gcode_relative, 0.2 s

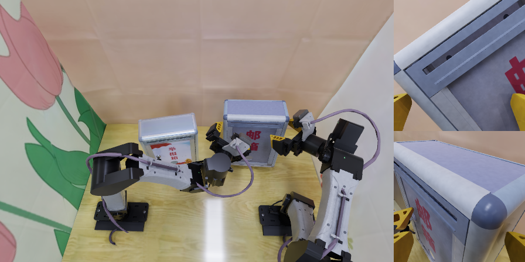R 222 -255 262, 69 64 -35, 68 -73 -1, 82. L 229 -96 231, 94 -34 -2, -31 -83 -46, 94. Camera -163 1 873, 53 3 -85, 3 -100 -2

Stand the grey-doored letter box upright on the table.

T1 G91 G1 X-0.3 Y0.7 Z-6.0 A0.6 B0.3 C0.8 S81.3
T2 G91 G1 X1.2 Y2.0 Z-1.5 A-0.2 B0.0 C0.6 S94.0
